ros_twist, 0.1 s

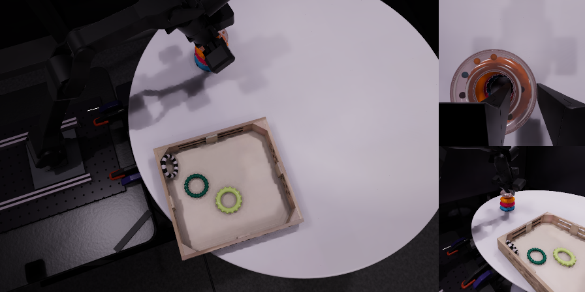R 509 84 108, 42 8 -90, 16 -99 -2, 23. Camera 340 -409 899, 10 28 -95, 94 -33 0

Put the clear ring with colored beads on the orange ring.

twist: {linear: {x: -0.001, y: 0.002, z: -0.015}, angular: {x: -0.02, y: 0.08, z: 0.00}}
gripper: {position: 0.000}
